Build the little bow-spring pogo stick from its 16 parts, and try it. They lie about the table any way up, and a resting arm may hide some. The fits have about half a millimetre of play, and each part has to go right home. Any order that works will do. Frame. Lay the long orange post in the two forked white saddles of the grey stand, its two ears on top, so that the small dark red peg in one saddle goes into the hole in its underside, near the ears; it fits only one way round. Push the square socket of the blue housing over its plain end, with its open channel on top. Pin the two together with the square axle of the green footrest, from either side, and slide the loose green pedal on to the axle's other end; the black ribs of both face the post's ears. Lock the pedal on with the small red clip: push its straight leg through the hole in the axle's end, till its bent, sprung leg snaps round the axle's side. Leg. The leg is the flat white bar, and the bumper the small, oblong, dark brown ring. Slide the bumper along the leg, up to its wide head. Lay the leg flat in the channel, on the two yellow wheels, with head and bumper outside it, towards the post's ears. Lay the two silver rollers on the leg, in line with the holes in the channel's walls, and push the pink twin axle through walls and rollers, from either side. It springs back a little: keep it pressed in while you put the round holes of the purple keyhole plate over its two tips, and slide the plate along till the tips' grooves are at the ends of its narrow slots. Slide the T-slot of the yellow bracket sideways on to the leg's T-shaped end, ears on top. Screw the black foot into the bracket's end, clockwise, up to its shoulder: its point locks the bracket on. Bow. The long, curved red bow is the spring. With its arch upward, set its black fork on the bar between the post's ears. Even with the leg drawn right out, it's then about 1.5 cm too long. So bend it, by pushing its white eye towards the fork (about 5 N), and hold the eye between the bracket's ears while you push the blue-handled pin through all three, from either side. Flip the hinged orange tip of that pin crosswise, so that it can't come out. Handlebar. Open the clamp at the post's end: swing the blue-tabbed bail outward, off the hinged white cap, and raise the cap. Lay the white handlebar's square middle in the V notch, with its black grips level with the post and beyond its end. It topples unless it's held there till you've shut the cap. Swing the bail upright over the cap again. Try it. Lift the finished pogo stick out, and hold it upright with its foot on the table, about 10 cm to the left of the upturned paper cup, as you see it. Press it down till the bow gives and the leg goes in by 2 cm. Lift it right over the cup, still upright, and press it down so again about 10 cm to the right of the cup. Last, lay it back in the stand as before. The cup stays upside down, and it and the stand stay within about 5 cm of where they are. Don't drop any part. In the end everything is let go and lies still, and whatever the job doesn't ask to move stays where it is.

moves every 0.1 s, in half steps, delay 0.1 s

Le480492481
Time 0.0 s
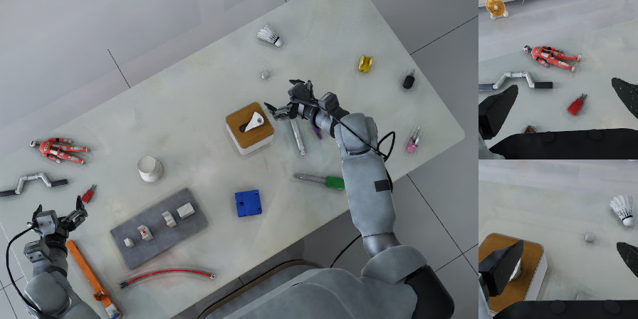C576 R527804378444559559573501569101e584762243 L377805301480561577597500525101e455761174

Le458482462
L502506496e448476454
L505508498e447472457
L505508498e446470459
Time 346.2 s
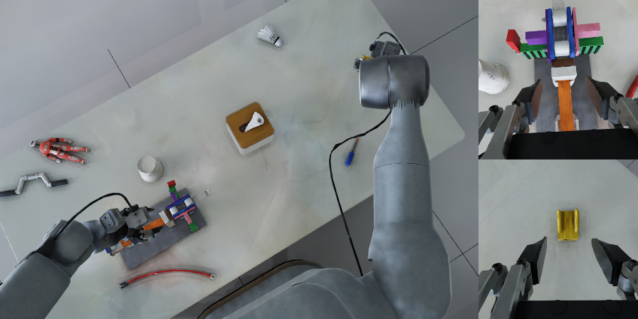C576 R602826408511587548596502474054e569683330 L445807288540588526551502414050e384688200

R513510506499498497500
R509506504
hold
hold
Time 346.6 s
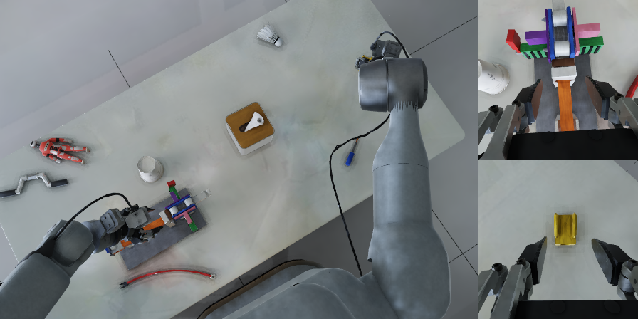C576 R603827409512587548597501475054e569686330 L445807288540588526551502414050e384688200

hold
R502502496
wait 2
R499522502
R499538506
R499542508
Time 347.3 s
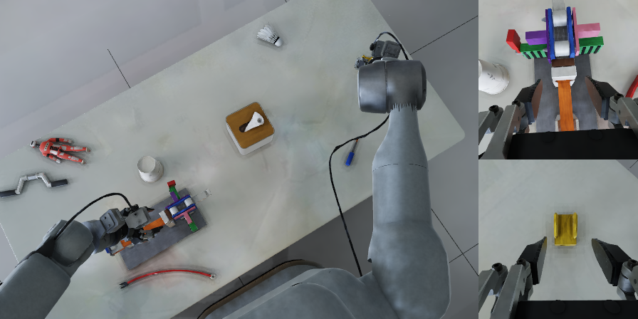C576 R604831409512587547597500475054e570689330 L445807288540588526551502414050e384688200

R497532512503498499500
R495526511
R495514507
R497510507
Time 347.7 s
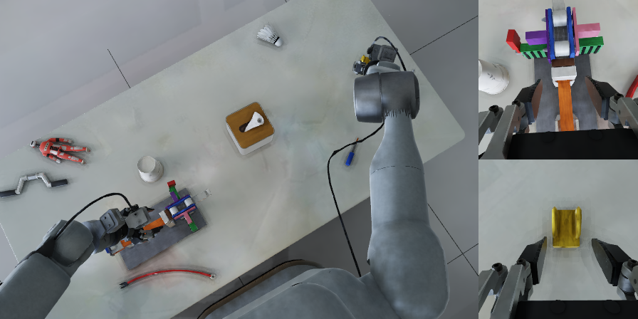C576 R604837411512587548597500475054e570696329 L445807288540588526551502414050e384688200

R499512508
R499514508
R499512508
R498512510
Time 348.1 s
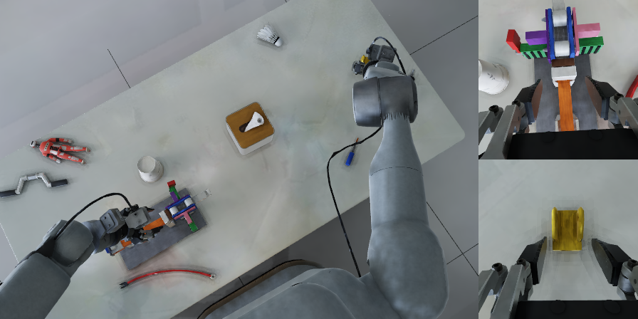C576 R604839412512587548597500476054e570700328 L445807288540588526551502414050e384688200

R499512508
R498506506502500501460
R497500503502500501460
R497500503499502502460
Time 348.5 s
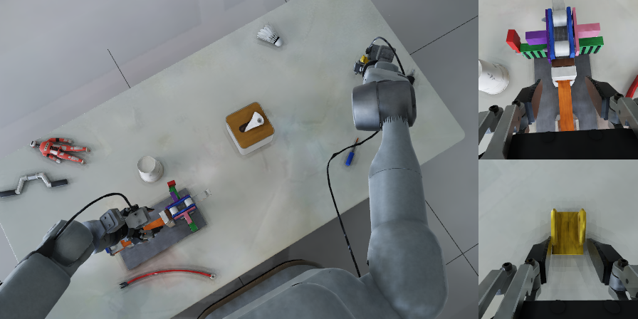C576 R604840413512586549597500476030e571702327 L445807288540588526551502414050e384688200

R497500501499502502471
R497500501500500500471
R498500499500500500471
hold
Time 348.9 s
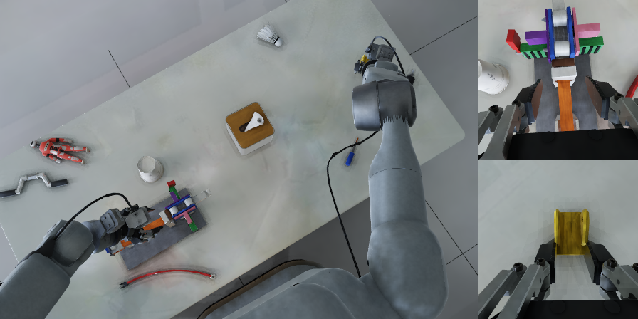C576 R604840413512587548597500475030e571699328 L445807288540588526551502414050e384688200

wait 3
R491466492498506504490
R483432484498512510490
R476436479495524515490
R475464461493532517490
R463482456491534520490
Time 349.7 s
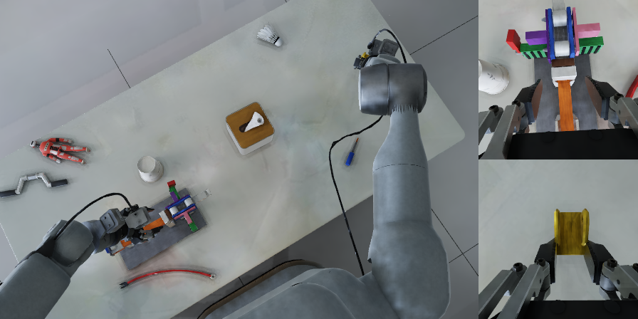C576 R600830408512589544591508460030e571686330 L445807288540588526551502414050e384688200

R457484459493534521490
R458484460494534519490
R457486458494534519490e537458494
R457486459494534519490e544464493
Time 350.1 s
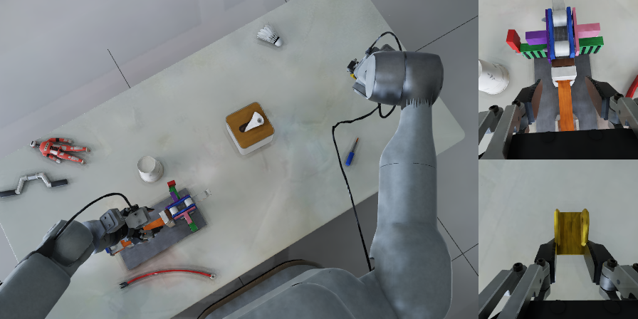C576 R592828399510593536577516438030e574677330 L445807288540588526551502414050e384688200

R456488461494536519490
R452488464495536517490
R455488463493534517490
R457488459493534517490e532480492
